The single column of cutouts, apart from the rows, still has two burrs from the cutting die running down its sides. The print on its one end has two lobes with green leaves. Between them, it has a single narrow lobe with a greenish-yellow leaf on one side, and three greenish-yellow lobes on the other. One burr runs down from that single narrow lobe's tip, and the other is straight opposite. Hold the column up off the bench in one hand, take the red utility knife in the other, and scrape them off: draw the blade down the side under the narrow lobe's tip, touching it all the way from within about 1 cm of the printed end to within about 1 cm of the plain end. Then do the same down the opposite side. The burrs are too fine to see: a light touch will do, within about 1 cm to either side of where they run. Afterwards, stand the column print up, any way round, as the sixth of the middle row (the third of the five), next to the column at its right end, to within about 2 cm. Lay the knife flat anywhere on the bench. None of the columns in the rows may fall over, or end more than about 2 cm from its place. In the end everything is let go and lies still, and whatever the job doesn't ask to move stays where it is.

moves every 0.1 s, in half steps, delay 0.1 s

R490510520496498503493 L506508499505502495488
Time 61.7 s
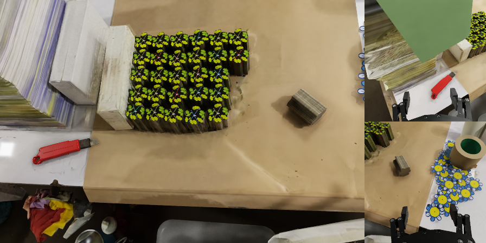C566 R561639272477557579596500528071e537634161 L350608288539559571588498453071e338610174

R479520539493496507493 L510516498508502488488
R462532568488490510495e567476532 L518532497515506481491
R451540588484486513500e587470553 L526544495520508476500e548538465
R442546594478482512500 L528552497520508476500e548534465
R443540596480482512500 L526556497518510478500
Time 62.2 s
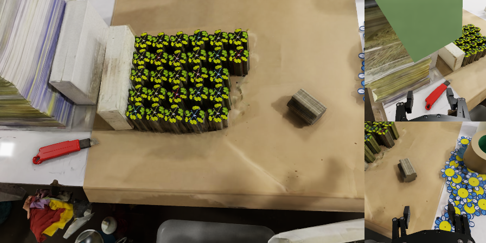C566 R550649291464564568592516535065e552629174 L355617288553540575584491446059e345618170

R441532600481482510500 L526558499517512483500
R441530600481480510500 L525558501517510485500
R443522596481478506500e580426621 L523556504516512489500
R450516591480478502500e574394624 L523556504515514491500e500504502
R461512574480480493500 L521556506511514494500e487494507
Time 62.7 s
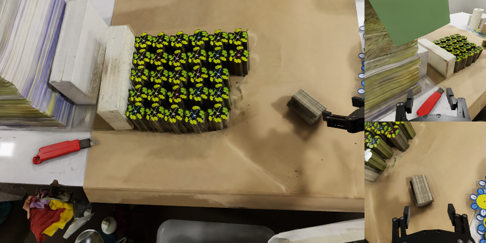C566 R535658311448570548584531545065e567622198 L361630288564524574577492436059e349624169

R470502569484482493500 L523562506507514497500
R472490566488482490500e497500616 L524560508508516500500
R462484568486480490500e487514625 L522556510509518502500
R457478565486478490500e482504623 L523554514505522507500e454488539
R456474559488478488500e481486615 L523556516504522509500e445476545
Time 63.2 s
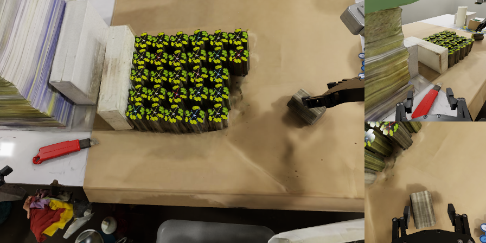C566 R528662321448581526578533553065e570613223 L367646291575520563565499424059e343623176

R462470548489482486500 L525558516499526514500
R472472536491484485500 L523558516497528517500
R478480522490486481500 L522546520495528519500
R480484514488486478500 L520542521494526521500e444458571
R492480510489486472500 L520534519492526522500e445446575
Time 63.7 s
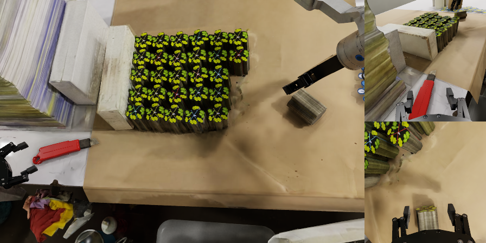C566 R521661325457590510575530559065e566603242 L372657295582533546547505412059e331618190

R493478507488486470500 L519534515490528522500
R499484496485486462500 L515530515488526523500
R502488489484486456500 L514526518488526523500
R508492488486488456500 L511522514489520518500
R510496488488490459500 L508518511490516514500
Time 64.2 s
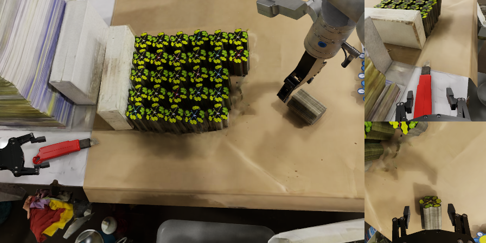C566 R520662321489599489576515564065e556577256 L376665299582553522525502403059e322606208

R510502488493494471500 L503512507492510510500e490462547
R506502491494496479500 L503506506493508507500e494468534
R503502495496498489500 L500506500497504505500
hold
hold
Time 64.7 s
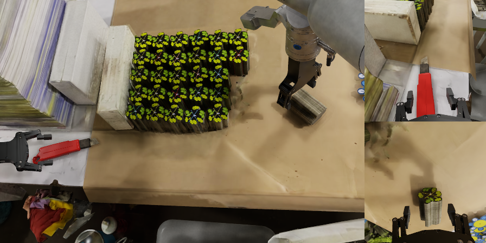C566 R521663319502599485576508565065e546567261 L377666300580557517520500402059e320601215

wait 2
R502508500500500498500
R502520498497500494500
R503538495492500489500
R503550495489498486500
R501544496492498489500
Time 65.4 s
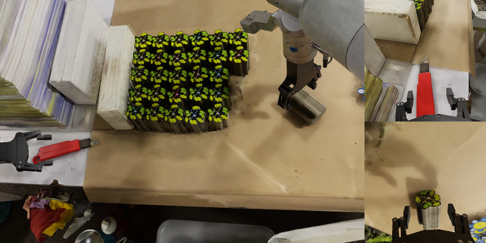C566 R522668319508598482576506565065e543568264 L377666300580557517520500402059e321601215

R499532496495500493500
R502516498497500496460
R502506498500500498460
R500502498500500500460
R500502498500500500460
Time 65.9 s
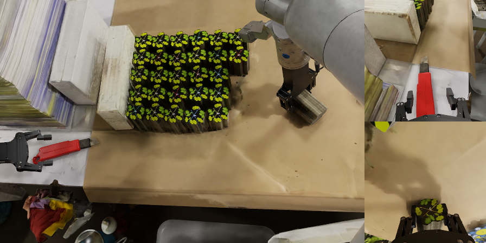C566 R522672319512597480576504565042e539569268 L377666300580557517520500402059e321601215

R500502498498500500460
R500502498498500500460
hold
hold
hold
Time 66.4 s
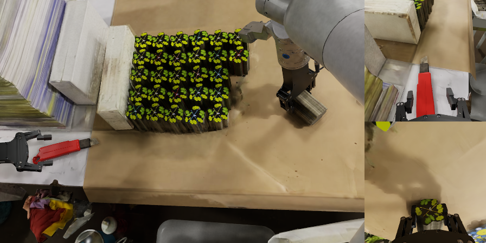C566 R522672319511597479576505565042e541569266 L377666300580557517520500402059e321601215

hold
R497482505506496509490
R494464509510492519490
R487450517519488537490
R482450524526484550490
R481456520529486556490e595536421
R479464518528488554490e590558424
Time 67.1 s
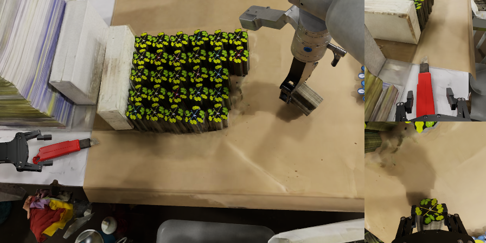C566 R518663324481598496563515576042e552570256 L377666300580557517520500402059e321601215

R476478511529490556490
R479486508529490556490
R478486504529492556490
R478488504530492553490
R476492500532494553490
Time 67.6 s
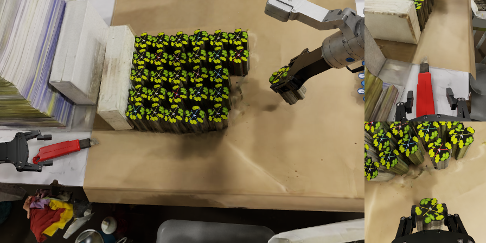C566 R511658327437575517545518587042e567583241 L377666300580557517520500402059e321601215

R475494499532496551490e524562463
R475502497534498549490e517562470
R472508493535498548490
R477520488530498539490
R480524490524498530490
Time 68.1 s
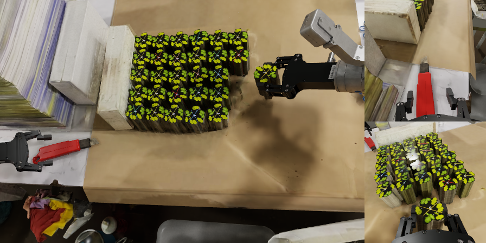C566 R504656327412534533536505593042e570595236 L377666300580557517520500402059e321601215

R480522493516498519490
R485520495511498514490
R492508500507500507490
R496504499
R498496500
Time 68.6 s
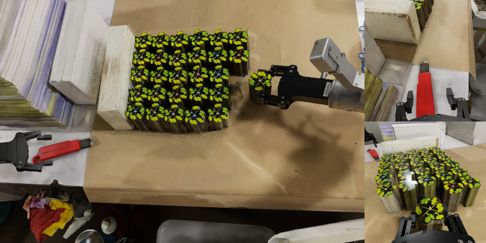C566 R501660327409521535536500593042e569600238 L377666300580557517520500402059e321601215

R498496500
R500496500
R500496500
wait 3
R500506500
R500514500
R500518500
R500516498
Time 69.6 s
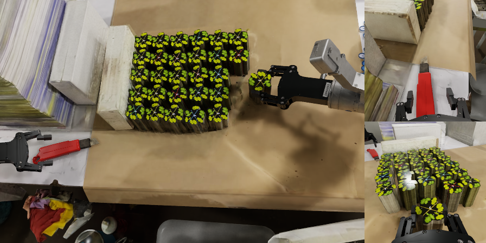C566 R501661327409521535535499594042e569601238 L377666300580557517520500402059e321601215

R500512498
R500508498
R500506498
R500504498
R500504498
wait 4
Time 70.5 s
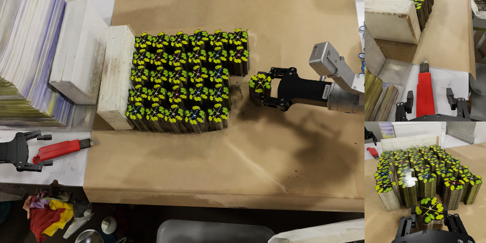C566 R501662326409521535535500594042e569601239 L377666300580557517520500402059e321601215

R500500500498500500524
R500500500500500500524
R500500500500500500521
R500500500500500500506
hold
hold
